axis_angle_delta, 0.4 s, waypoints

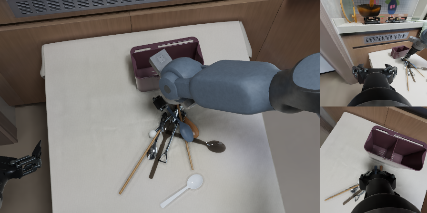R 529 -13 16, 19 9 -98, 44 -90 0, 12. L 424 340 209, 79 -20 -57, -27 -96 -3, 103. Camera 106 60 1154, 34 -5 -94, -14 -99 0

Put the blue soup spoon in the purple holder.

right position: 0.2 0.2 4.7; rotation: 0.84 -0.39 0.36 0.3; gripper: 0.0
